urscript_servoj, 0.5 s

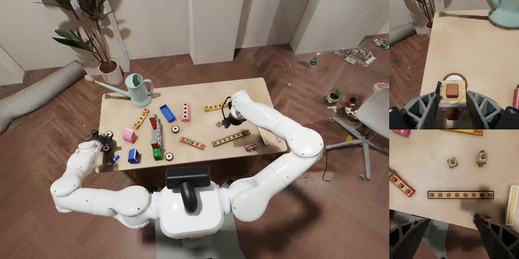R joints 43 -37 -47 -104 151 59 -40, 422 -244 251, 13 4 -99, 30 -95 0, 60. L joints 22 -13 14 -73 -92 8 -4, 498 521 71, 71 1 -70, 1 -100 0, 31. Camera -138 -21 1304, 46 -1 -89, -6 -100 -2
servoj([0.7462, -0.6392, -0.8279, -1.8099, 2.6303, 1.0259, -0.6931]) # right
rq_move(68) # right
servoj([0.3894, -0.2236, 0.2453, -1.2716, -1.6096, 0.1326, -0.0760]) # left
rq_move(157) # left

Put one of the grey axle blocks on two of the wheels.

rq_move(67) # right
servoj([0.3925, -0.2801, 0.2425, -1.2016, -1.6220, 0.1376, -0.0912]) # left
rq_move(255) # left
